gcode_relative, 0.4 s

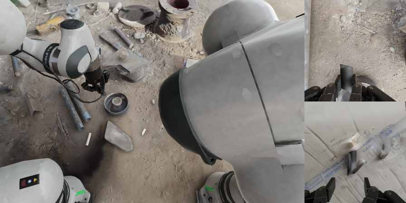R 390 -379 97, 0 0 -100, -74 -67 0, 56. L 449 217 85, 0 0 -100, 65 -76 0, 23. Camera -1 3 759, 49 -5 -87, -3 -100 4

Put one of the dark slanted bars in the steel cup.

T1 G91 G1 X0.0 Y0.0 Z0.0 A0.0 B0.0 C0.0 S55.9
T2 G91 G1 X-31.3 Y-27.6 Z-0.2 A0.3 B-0.3 C-5.6 S0.0
